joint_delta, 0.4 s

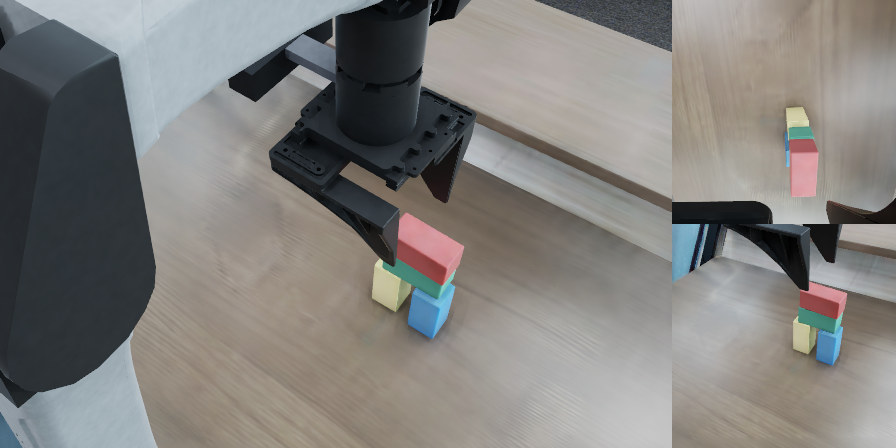R joints -1 97 89 -81 0 -89, 307 -48 171, 2 1 -100, 100 -3 2, 74. Camera 8 -182 594, 49 35 -80, 58 -81 0

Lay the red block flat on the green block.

R498505488497499498499
